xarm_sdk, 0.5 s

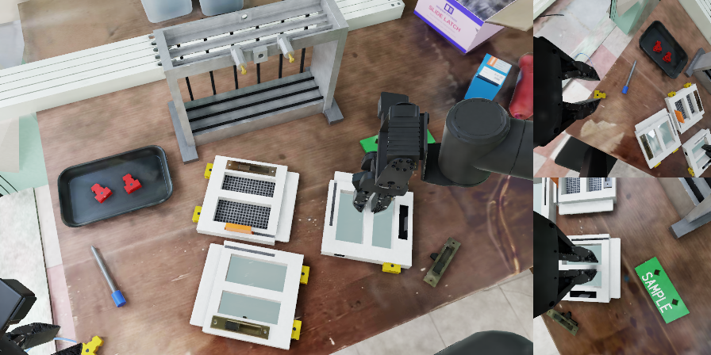R 390 -249 22, 0 1 -100, -50 -87 -1, 16. L 327 328 71, 22 -30 -93, -79 -61 1, 46. Camera 155 50 783, 42 -15 -89, -34 -94 0
right.set_servo_cartesian([390.0, -249.2, 21.9, -179.6, 0.3, -29.8])
right.set_gripper_position(127)
left.set_servo_cartesian([327.3, 327.6, 70.6, 179.3, -22.0, -52.2])
left.set_gripper_position(359)

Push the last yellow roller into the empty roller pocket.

right.set_servo_cartesian([389.8, -249.0, 21.9, -179.6, 0.4, -29.8])
right.set_gripper_position(0)
left.set_servo_cartesian([307.8, 330.4, 60.6, 179.7, -20.7, -57.6])
left.set_gripper_position(365)
